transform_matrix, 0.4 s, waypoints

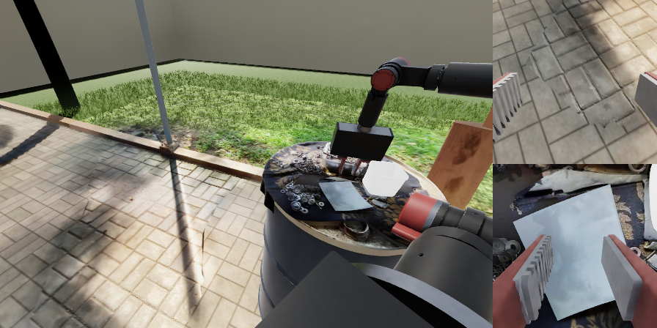R 316 -640 87, 10 -13 -99, -82 -57 0, 31. L 548 406 -423, 74 3 -67, 1 -100 -3, 70. Base. Head -40 33. Camera 91 -31 483, 64 -53 -56, -63 -77 1
right matrix: 0.559 -0.824 0.095 0.316 -0.813 -0.567 -0.133 -0.640 0.164 -0.003 -0.987 0.087; gripper: 0.031
left matrix: 0.670 0.005 0.742 0.548 -0.021 -0.999 0.026 0.406 0.742 -0.033 -0.669 -0.423; gripper: 0.070
base: 0.000 0.000 0.000
head: -0.699 0.577

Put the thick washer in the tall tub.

right matrix: 0.865 -0.431 0.259 0.341 -0.414 -0.903 -0.118 -0.538 0.284 -0.005 -0.959 0.055
left matrix: 0.670 0.006 0.742 0.548 -0.020 -0.999 0.027 0.406 0.742 -0.033 -0.670 -0.423
head: -0.696 0.575
